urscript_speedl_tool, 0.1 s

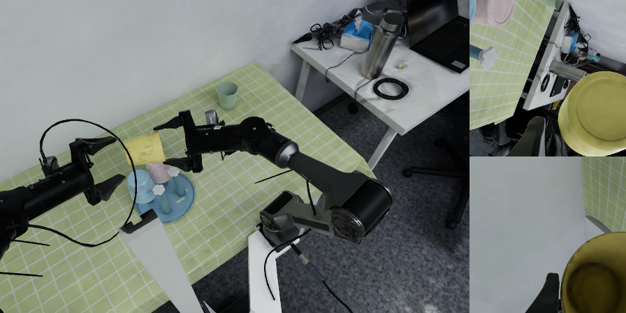R -161 589 447, -93 33 14, 19 78 -59, 75. L -267 574 396, 56 33 76, -4 -91 42, 90. Camera 878, 0 82 58, 100 0 0

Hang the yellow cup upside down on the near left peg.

speedl(in_tool([-0.030, 0.016, 0.007, 0.05, -0.04, 0.09]), a=5) # right
rq_move(93) # right
speedl(in_tool([-0.007, -0.007, 0.027, 0.00, 0.00, 0.00]), a=5) # left
rq_move(26) # left
